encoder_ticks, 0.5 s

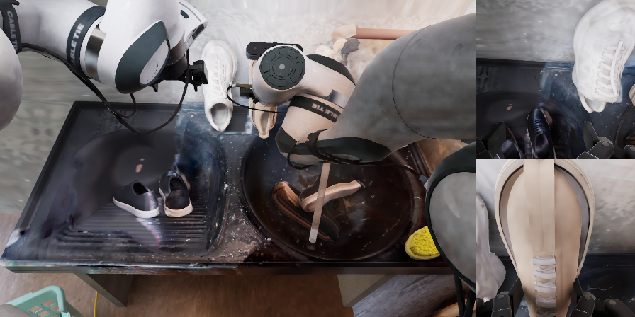R joints 16 2 -4 -131 -60 168 70, 630 -87 155, 67 -5 -74, -6 -100 0, 59. L joints -35 -13 21 -131 19 141 -29, 569 137 231, 43 3 -90, 4 -100 -1, 89. Camera -2 7 707, 61 -2 -79, -1 -100 2
2232,2070,2008,557,1370,3954,2850,59,1651,1897,2284,559,2268,3652,1720,89

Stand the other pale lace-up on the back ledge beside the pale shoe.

2236,2087,2004,579,1334,3967,2904,18,1651,1897,2284,559,2268,3652,1720,89
